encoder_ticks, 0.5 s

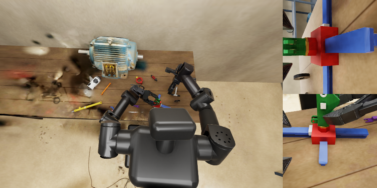R joints -56 -12 58 -39 17 36 102, 407 -138 116, -58 29 -76, 75 -19 -64, 50. L joints -15 18 -31 -75 170 11 78, 310 -29 92, -28 -82 -49, 95 -32 1, 55. Camera 50 92 1179, 29 2 -96, 8 -100 0
1408,1911,2713,1606,2238,2458,3214,50,1878,2258,1694,1199,3980,2169,2930,55

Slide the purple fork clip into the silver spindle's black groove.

1408,1911,2713,1606,2238,2458,3214,50,1972,2409,1737,926,3878,1960,2936,40
